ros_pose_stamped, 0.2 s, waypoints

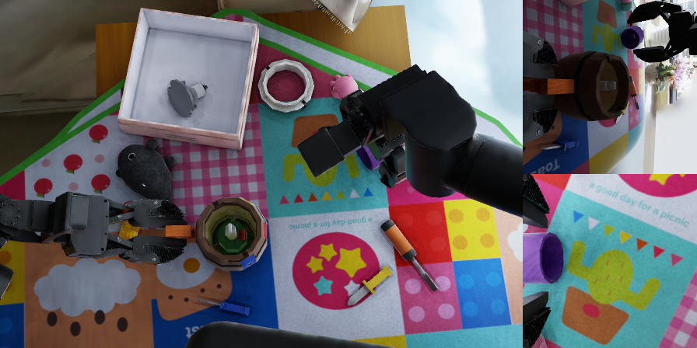R 425 -176 25, 0 0 -100, 91 42 0, 72. L 314 125 67, -8 -88 -47, -100 8 1, 16. Camera 144 16 1115, 23 -2 -97, -9 -100 0
right_pose: {position: {x: 0.4247, y: -0.1765, z: 0.0245}, orientation: {x: 0.539, y: 0.842, z: 0.000, w: 0.003}}
right_gripper: {position: 0.0724}
left_pose: {position: {x: 0.3138, y: 0.1251, z: 0.0666}, orientation: {x: 0.582, y: -0.630, z: 0.346, w: 0.379}}
left_gripper: {position: 0.0161}

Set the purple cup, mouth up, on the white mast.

right_pose: {position: {x: 0.4231, y: -0.1763, z: 0.0238}, orientation: {x: 0.539, y: 0.842, z: -0.003, w: 0.003}}
right_gripper: {position: 0.0296}
left_pose: {position: {x: 0.3139, y: 0.1251, z: 0.0666}, orientation: {x: 0.585, y: -0.630, z: 0.343, w: 0.378}}
left_gripper: {position: 0.0000}
